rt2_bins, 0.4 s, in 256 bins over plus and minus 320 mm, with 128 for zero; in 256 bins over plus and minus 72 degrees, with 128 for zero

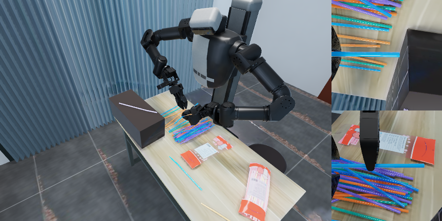R 229 20 177, -5 64 -76, 20 -74 -64, 20. L 267 62 149, 19 -72 -67, 17 -64 74, 6. Camera 892 769 997, -43 -63 -65, -83 56 0

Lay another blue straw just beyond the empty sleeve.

0 128 128 128 128 128 128 198 148 136 125 131 125 141 255
